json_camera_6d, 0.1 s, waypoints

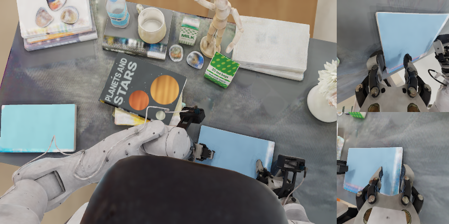R 299 158 980, -8 -62 78, 95 17 24, 50. L 105 128 988, 48 23 85, 86 9 -51, 51. Camera 1025, 0 -15 -99
{"right": {"position": [0.299, 0.158, 0.980], "rotation": [0.286, -0.762, -0.582, 0.955, 0.173, 0.242], "gripper": 0.050}, "left": {"position": [0.105, 0.128, 0.988], "rotation": [0.192, -0.970, 0.150, 0.856, 0.091, -0.509], "gripper": 0.051}}

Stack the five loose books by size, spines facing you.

{"right": {"position": [0.294, 0.155, 0.979], "rotation": [0.286, -0.760, -0.583, 0.953, 0.162, 0.256], "gripper": 0.071}, "left": {"position": [0.106, 0.130, 0.981], "rotation": [0.202, -0.967, 0.153, 0.849, 0.095, -0.520], "gripper": 0.071}}
